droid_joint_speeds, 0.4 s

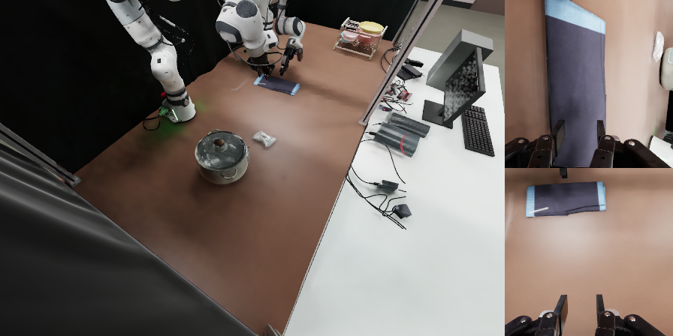R joints 40 -18 -24 -137 21 127 -88, 440 -315 305, 0 42 -91, 100 2 1, 35. L joints -24 18 -11 -144 -115 137 71, 347 142 56, 5 -82 -57, 4 -57 82, 40. Camera 872 -1143 881, -28 47 -83, 86 52 0

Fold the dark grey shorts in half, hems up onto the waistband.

[0.00, 0.00, 0.00, 0.00, 0.00, 0.00, 0.00, 0.61, 0.06, -0.14, 0.02, -0.10, 0.14, -0.03, -0.07, 0.55]
